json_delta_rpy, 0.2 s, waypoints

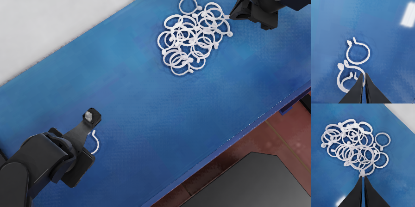R 558 -236 87, 35 39 -85, 73 -68 0, 3. L 514 202 46, 3 -20 -98, -97 -26 2, 4. Base. Camera 328 143 885, 21 -15 -97, -59 -80 0

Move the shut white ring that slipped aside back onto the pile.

{"right": {"position": {"x": 15.6, "y": 2.0, "z": -12.1}, "rotation": {"roll": -0.1, "pitch": -0.1, "yaw": -4.4}, "grip": 0.00}, "left": {"position": {"x": 0.0, "y": 0.0, "z": -0.1}, "rotation": {"roll": 0.1, "pitch": 0.1, "yaw": 0.0}, "grip": 0.00}}
